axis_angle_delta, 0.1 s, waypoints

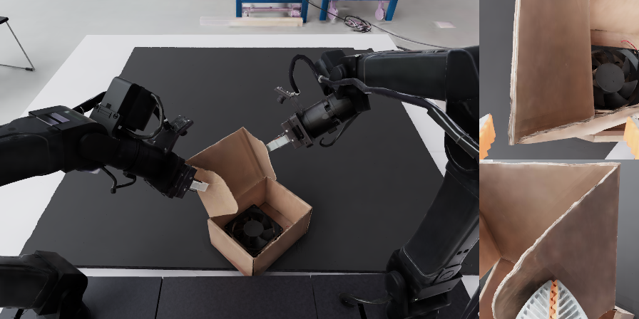R 277 -67 181, -5 80 -59, 82 -31 -48, 0. L 210 84 169, 35 -57 -74, -73 -67 17, 70. Camera -215 -9 624, 72 0 -69, -1 -100 -1

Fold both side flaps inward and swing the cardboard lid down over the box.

right position: -1.2 0.8 -0.6; rotation: 0.23 0.87 -0.43 1.9
left position: 1.0 -1.3 0.0; rotation: 0.01 -0.62 0.79 0.8; gripper: 6.0
